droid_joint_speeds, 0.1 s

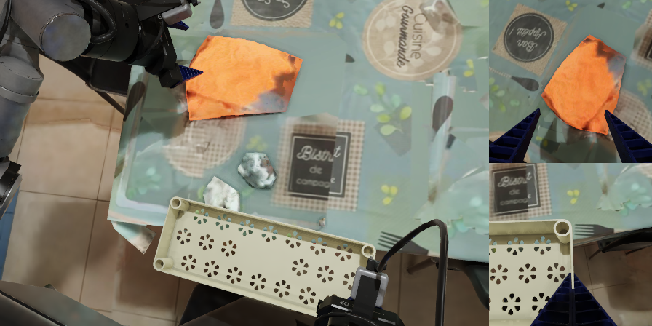R joints -51 -65 117 -146 16 82 22, 185 -205 72, 54 7 -84, 14 -99 0, 2. L joints -28 36 -4 -96 50 82 123, 461 218 131, 37 -35 -86, -77 -64 -7, 89. Camera 220 -149 858, 11 26 -96, 37 -90 -20

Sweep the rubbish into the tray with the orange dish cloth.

[0.22, 0.03, 0.09, 0.04, 0.33, -0.04, -0.25, 1.00, -0.25, -0.06, -0.20, 0.31, 0.00, 0.06, 0.18, 0.15]
